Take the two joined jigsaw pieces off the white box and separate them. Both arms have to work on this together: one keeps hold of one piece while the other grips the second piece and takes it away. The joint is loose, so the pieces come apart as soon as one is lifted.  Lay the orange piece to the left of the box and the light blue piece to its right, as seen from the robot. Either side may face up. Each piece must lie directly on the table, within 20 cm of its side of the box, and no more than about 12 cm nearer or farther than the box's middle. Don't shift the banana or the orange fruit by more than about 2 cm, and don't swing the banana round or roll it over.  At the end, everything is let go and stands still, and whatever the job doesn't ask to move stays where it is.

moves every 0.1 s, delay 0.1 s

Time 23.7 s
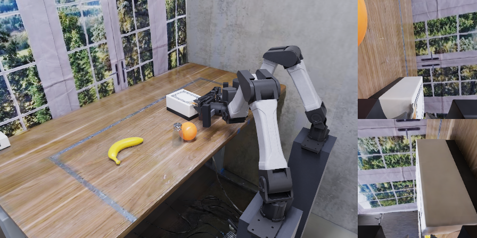C530 R520638529402507519507600498033 L517638526413512548495402517029

hold
R500500499500499500467 L499500500500499500471
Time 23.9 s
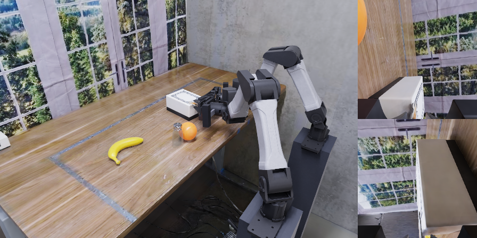C530 R520638529402507519507600498033 L517638526413512548495402517029

R500500500500499500467 L499500500500499500471
R500500499500499500483 L500500500500499500485
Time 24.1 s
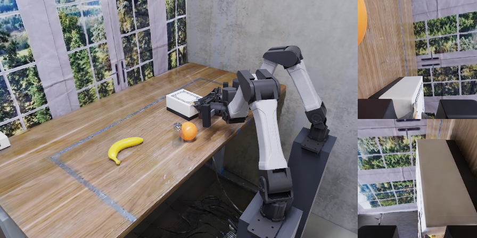C530 R520638529402507519507600498000 L517638526413512548495402517000

hold
hold
